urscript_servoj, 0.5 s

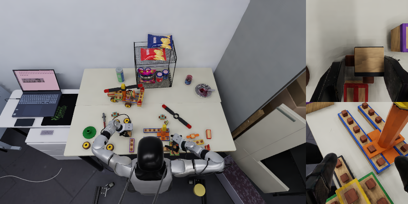R joints -6 -98 42 -32 58 -9 16, 205 -127 88, 40 72 -57, 87 -49 0, 70. L joints -59 67 -68 15 -28 6 -63, 286 163 26, -1 -49 -87, -100 0 1, 42. Camera -157 8 1169, 53 -2 -85, -1 -100 2
servoj([-0.1131, -1.7074, 0.7341, -0.5644, 1.0163, -0.1552, 0.2796]) # right
rq_move(42) # right
servoj([-1.0277, 1.1660, -1.1842, 0.2607, -0.4864, 0.1072, -1.0912]) # left
rq_move(126) # left

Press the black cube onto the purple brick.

rq_move(41) # right
servoj([-1.1228, 1.4439, -1.0598, -0.4064, -0.8076, 0.5931, -0.9118]) # left
rq_move(255) # left
